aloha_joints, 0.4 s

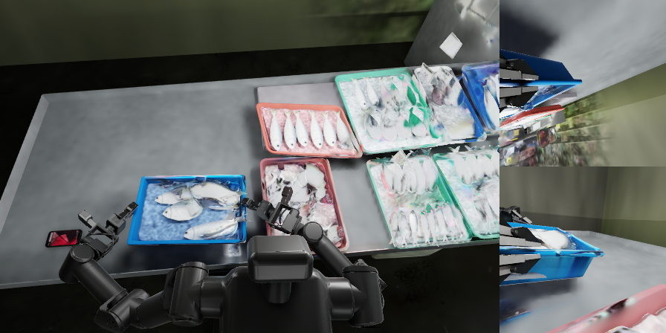R joints -11 -22 38 -109 -110 20 -24, 409 95 154, 48 84 -27, -5 -28 -96, 11. L joints 5 43 52 -71 75 79 -31, 381 561 165, 87 -43 -25, 7 -38 92, 10. Camera -113 47 1321, 51 3 -86, 2 -100 -2
[0.086, 0.746, 0.912, -1.247, 1.305, 1.373, -0.544, 0.09, -0.187, -0.383, 0.660, -1.909, -1.920, 0.348, -0.422, 0.10]

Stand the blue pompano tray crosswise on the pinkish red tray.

[0.105, 0.791, 0.945, -1.272, 1.511, 1.397, -0.410, 0.00, -0.216, -0.365, 0.633, -2.003, -1.973, 0.348, -0.476, 0.00]
